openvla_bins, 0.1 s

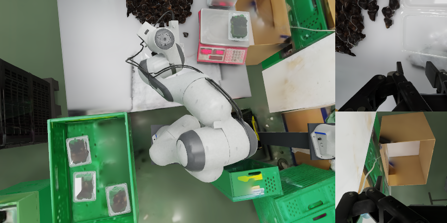R 984 -232 893, -9 -37 92, -100 0 -10, 88. L -79 -340 971, -20 -27 94, 8 95 29, 38. Camera 1165, 9 -10 -99

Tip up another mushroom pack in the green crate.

128 128 128 128 128 128 255 107 137 125 126 128 128 63
